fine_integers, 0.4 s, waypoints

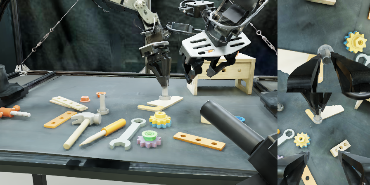R -131 -175 134, 60 27 -75, 53 -84 12, 52. L -18 -92 88, -20 -36 -91, -96 25 12, 13. Camera -755 -118 270, 95 13 -27, 13 -99 0
-13086,-17491,13427,-27305,-8602,-10659,5191,-1751,-9182,8769,17049,-21451,2205,1309

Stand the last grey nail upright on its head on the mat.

-12992,-17472,13410,-27320,-8589,-10664,5212,-2644,-10352,6553,17469,-22506,2981,0
